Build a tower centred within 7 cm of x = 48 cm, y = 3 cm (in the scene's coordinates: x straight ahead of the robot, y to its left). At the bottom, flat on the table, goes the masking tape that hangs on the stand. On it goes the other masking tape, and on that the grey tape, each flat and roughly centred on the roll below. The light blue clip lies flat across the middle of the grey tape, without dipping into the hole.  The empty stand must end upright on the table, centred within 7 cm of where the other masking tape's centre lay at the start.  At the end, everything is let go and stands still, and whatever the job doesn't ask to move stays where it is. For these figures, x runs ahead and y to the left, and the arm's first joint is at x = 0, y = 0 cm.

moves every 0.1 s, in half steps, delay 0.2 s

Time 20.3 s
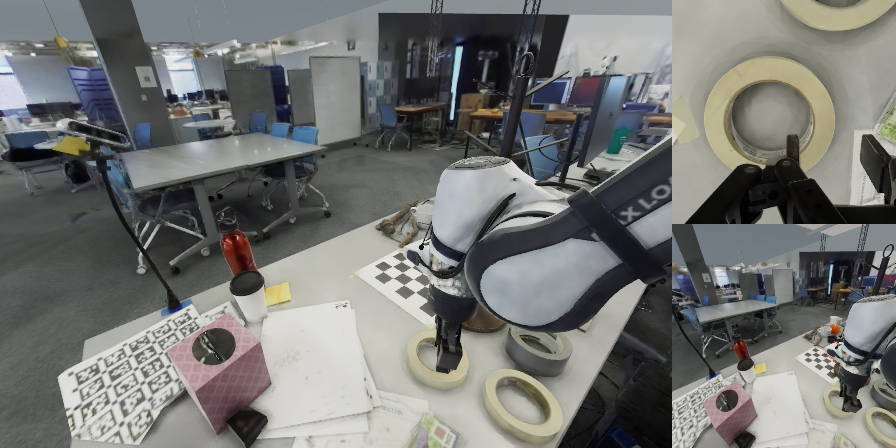C527 R542612328500600499472500404046e610473266

hold
R497516499
R496532498
R492560498
R487582498
R486580504
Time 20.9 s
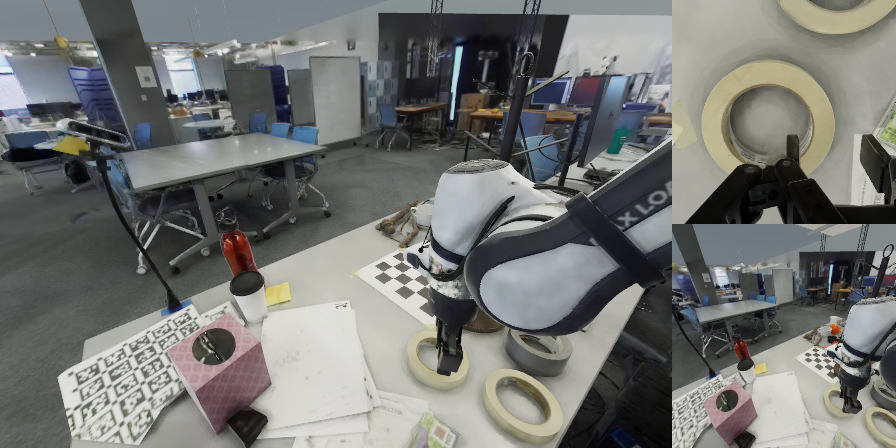C527 R543614327501600499472499404046e609474267

R485570507
R486546508
R486526508503502505500
R488510507503502505500
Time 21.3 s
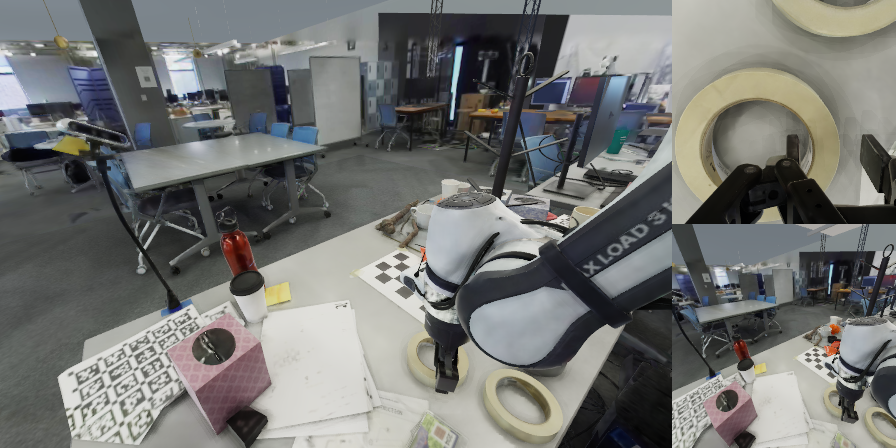C527 R543625326503600498472499404046e605479270

R488502507503502505500
R490500506503500505500
R491500505
R493502504
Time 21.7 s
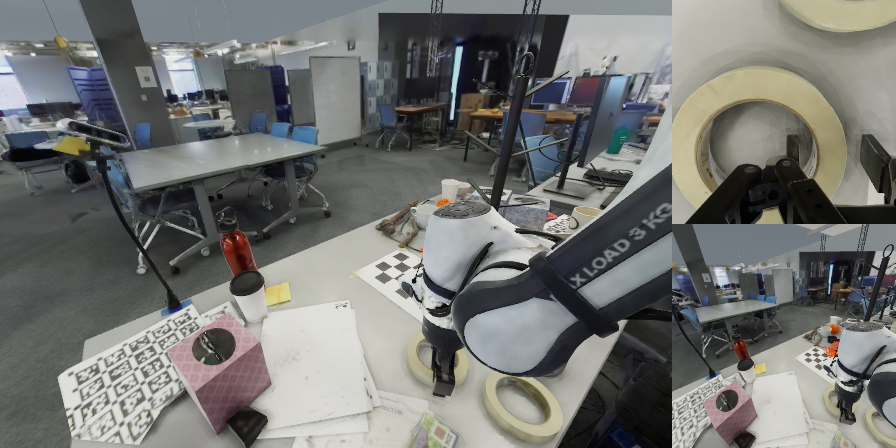C527 R542627327503600499472499404046e604481271

R493502504
R493502504
R495502503
R497502502
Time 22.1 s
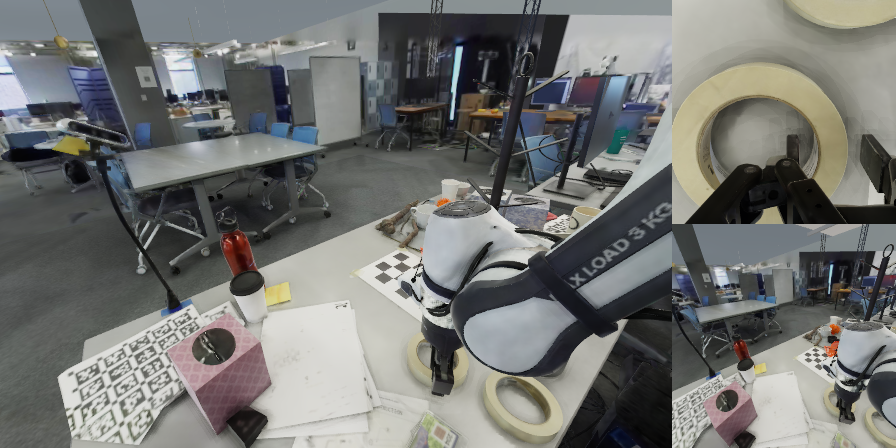C527 R542627327502600499472500404046e604481271

R496502500
hold
hold
hold
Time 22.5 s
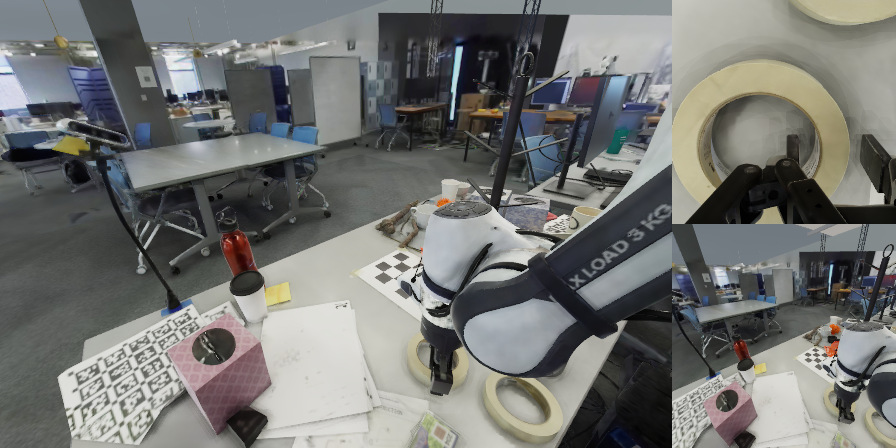C527 R541627327502600499472500404046e604481271

hold
hold
hold
hold
hold
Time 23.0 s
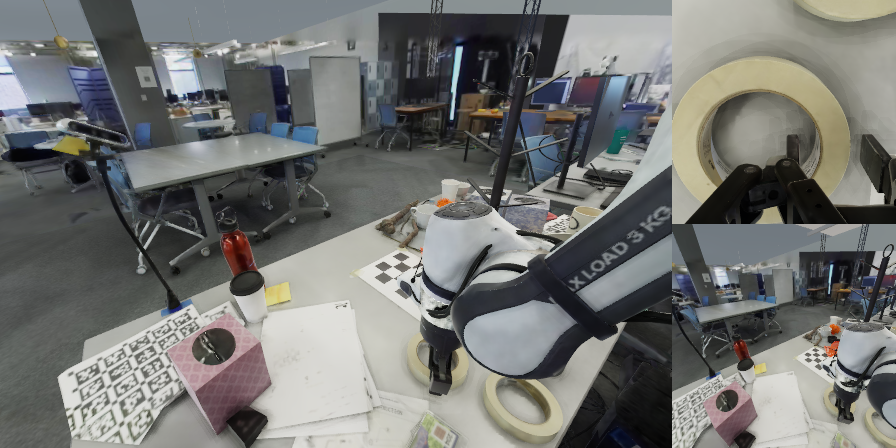C527 R541627328501600500472500404046e603481271

hold
hold
hold
hold
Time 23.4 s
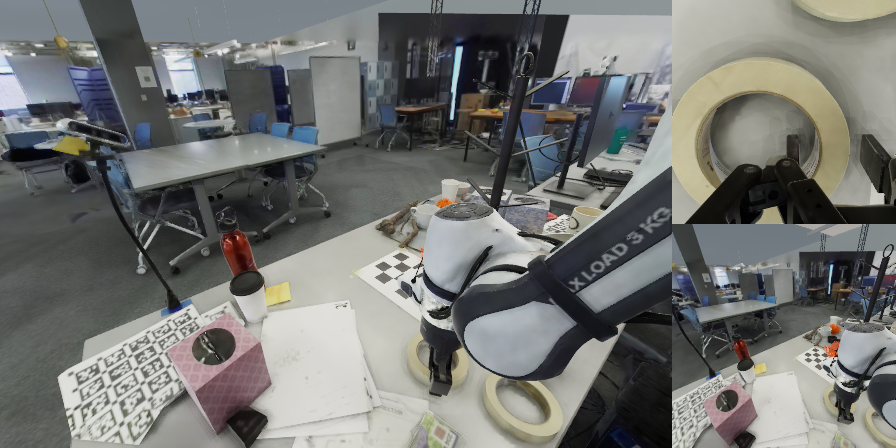C527 R541627327501600500471500404046e603481271

hold
R502496499500500500460
R502496499500500500460
R502496499500500500460
R502496499500500500467
